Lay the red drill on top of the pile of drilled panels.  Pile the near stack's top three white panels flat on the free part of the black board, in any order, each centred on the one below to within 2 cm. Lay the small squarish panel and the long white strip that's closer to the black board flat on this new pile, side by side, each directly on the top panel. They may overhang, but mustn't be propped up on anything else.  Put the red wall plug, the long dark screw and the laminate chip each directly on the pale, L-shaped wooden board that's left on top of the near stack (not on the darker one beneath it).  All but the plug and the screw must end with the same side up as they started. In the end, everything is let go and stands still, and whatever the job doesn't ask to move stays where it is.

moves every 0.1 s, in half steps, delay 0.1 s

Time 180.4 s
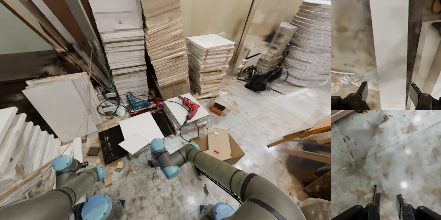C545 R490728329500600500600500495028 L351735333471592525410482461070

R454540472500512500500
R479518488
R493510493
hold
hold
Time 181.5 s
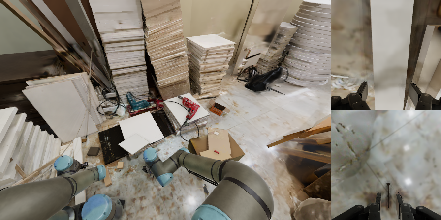C545 R483742325500600500598500481027 L348740332470593522413483454070

R500524500 L493524505
R500520500 L492524505
R500512500498500500473 L494514503500500500460
R502506498498500500473 L498506502500500500460
R502500498500500500473 L500498502502500500460
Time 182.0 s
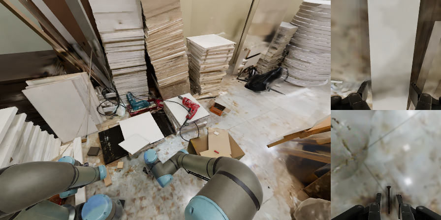C545 R483747325500600500598500481020 L347745333469593522413482454063

R500500498500500500488 L500498502502500500460
L500498502500500500460
L500500502500500500460
hold
hold
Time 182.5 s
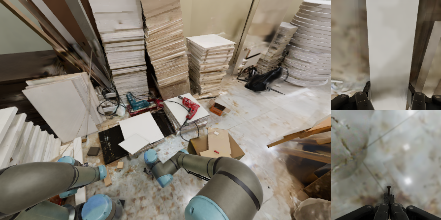C545 R483747324500600499598499481003 L347745333469593522413482454056

hold
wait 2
R500486500 L508486499
R500470500 L516472499
R500450502 L524454502
R500440502 L528448502
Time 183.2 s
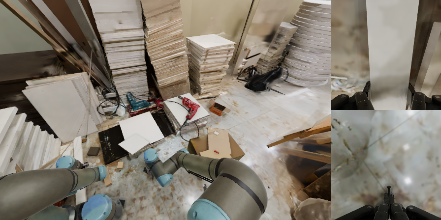C545 R483744324501600499598499481003 L349742333470593523413483454056

R500446502 L526452502
R500458500 L520462504
R500480500 L510480503
R500490500 L502490504
hold
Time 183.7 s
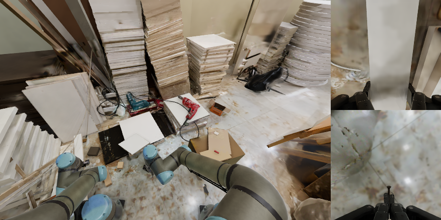C545 R483734324500600499598499481003 L353734333470593523413483454056

hold
hold
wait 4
R516486505500506500497 L514494519498514500490
R533472511500512500497 L529486537498526500490
R562446522500522500497 L545480558498540500490
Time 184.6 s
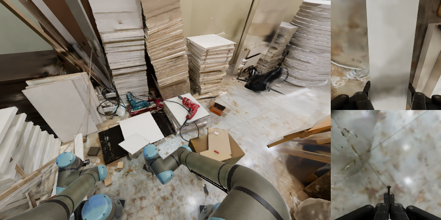C545 R484733325500600499598499479003 L354733335470593523411482458056

R582432527500528500497 L549476563498542500490
R601414535500536500497 L552476569496546500490
R607408536500538500497 L552476567496544500490
R611404536500540500497 L554476569496544500490
R611402538500540500497 L556474569496544500490
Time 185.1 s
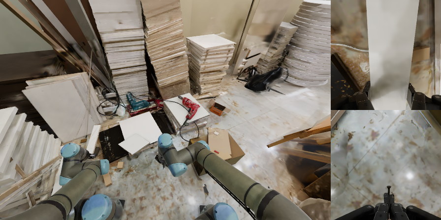C545 R505715332500600499590499456003 L365727350480593530402482491056

R613408540500540500497 L572472577496544500490
R615410540500540500497 L583472580496540500490
R623426541502540500497 L605470582498526500490
R631438544502540500497 L616470577498512500490
R638462546500540500497 L634472568498490500490
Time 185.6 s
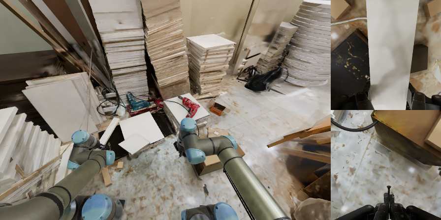C545 R532695341500600500571500429003 L384721368489594532404482519056

R642474549500540500497 L643476561498476500490
R642490547500540500497 L650478553500464500490
R644494547500540500497 L650478553500460500490
R644500547500538500497 L650478551500458500490
R646500549500538500497 L650478551500458500490
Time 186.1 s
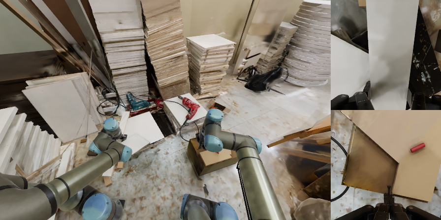C545 R564691352500600500545500411003 L417715382482594528402482497056

R644500549500538500497 L652482552500462498490
R644500549500540500497 L650488551500464496490
R623508541500534500497 L640500547503470492490
R599518533500526500497 L629510540503474490490
R560532521500516500497 L623524537505482486490
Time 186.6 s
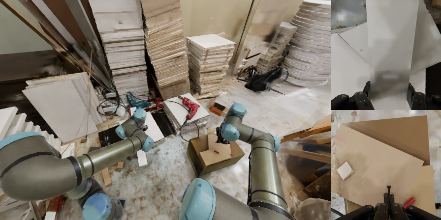C545 R595691362500600500517500401003 L450712394478595523406486469056

R537540513500510500497 L623530537505486484490
R514544505 L608538532507490485490
R508544503 L594540526505490486490
R502528500 L561544517503494490490
R500514498 L539544510501496494490
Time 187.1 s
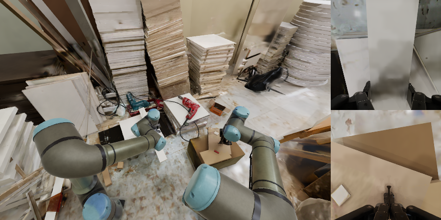C545 R602699365500600500511500401003 L475720401486596526409498459056

L514544503
L506546499
L500530498
L500514496
hold
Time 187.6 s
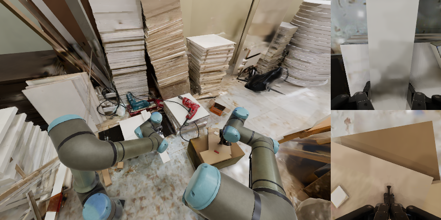C545 R602700365500600500511500401003 L478728403487596526409500458056

hold
hold
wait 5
R500500502500500500520 L500498500500500500518
R500500502500500500520 L500498500500500500518
R500482502500500500520 L500476500500500500518
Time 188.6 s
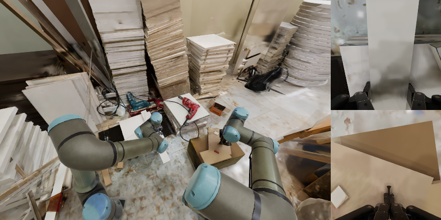C545 R602701365500600500511500401008 L478728402487596526409499458058

R502464502500500500509 L500456500500500500514
R502438500 L500428500
R502428500 L500418500
R504410500 L494402499
R508404503 L488396499
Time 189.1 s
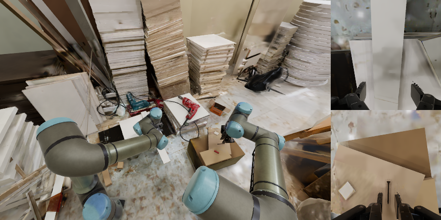C545 R602690365500600500511500401023 L478715402487596525409499458075

R510404503 L480392496
R510410503 L478394496
R508432503 L482416496
R506448503 L486438499
R504476500 L492472499
